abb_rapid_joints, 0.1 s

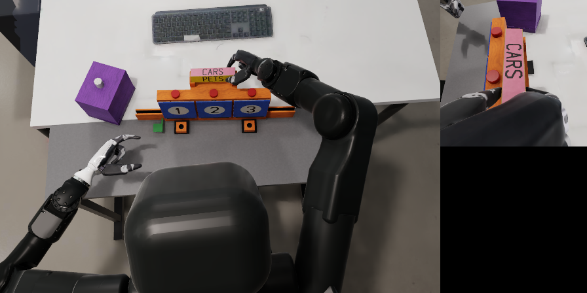R joints -107 -35 133 18 99 7 -5, 564 -48 209, -8 73 -68, 99 -2 -13, 28, tips -22 91 167, -23 139 175, -27 102 120, -46 104 116, -64 103 111. L joints -13 58 -29 -19 -39 3 -2, 358 199 167, 8 -99 -14, 100 8 0, 69, tips -7 76 167, -7 159 176, 7 100 122, 26 105 118, 44 108 116. Camera 55 -34 1146, 31 1 -95, -2 -100 -2
T_ROB_R: MoveAbsJ [-107.1,-35.0,132.8,18.4,99.0,7.2,-5.2], vmax, fine, tool0;
T_ROB_R: g_MoveTo 27.5;
T_ROB_R: Set_thumb [-21.8,90.6,167.0];
T_ROB_R: Set_index [-23.0,138.6,174.6];
T_ROB_R: Set_middle [-26.9,101.7,120.2];
T_ROB_R: Set_ring [-45.6,103.9,115.9];
T_ROB_R: Set_little [-63.9,102.6,111.2];
T_ROB_L: MoveAbsJ [-12.6,58.2,-28.5,-18.7,-38.9,2.8,-2.4], vmax, fine, tool0;
T_ROB_L: g_MoveTo 68.9;
T_ROB_L: Set_thumb [-6.7,76.2,167.0];
T_ROB_L: Set_index [-6.7,158.6,176.3];
T_ROB_L: Set_middle [6.6,99.5,121.9];
T_ROB_L: Set_ring [25.7,105.2,117.9];
T_ROB_L: Set_little [44.3,108.3,115.5];

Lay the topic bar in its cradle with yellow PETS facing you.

T_ROB_R: MoveAbsJ [-106.0,-34.3,132.8,19.9,99.0,6.8,-5.4], vmax, fine, tool0;
T_ROB_R: g_MoveTo 0.0;
T_ROB_R: Set_thumb [-21.8,90.5,167.1];
T_ROB_R: Set_index [-22.9,138.5,174.6];
T_ROB_R: Set_ring [-45.5,103.9,115.8];
T_ROB_R: Set_little [-63.9,102.6,111.1];
T_ROB_L: g_MoveTo 74.9;
T_ROB_L: Set_thumb [-6.6,76.5,167.0];
T_ROB_L: Set_index [-6.7,158.2,176.4];
T_ROB_L: Set_middle [6.6,99.6,121.8];
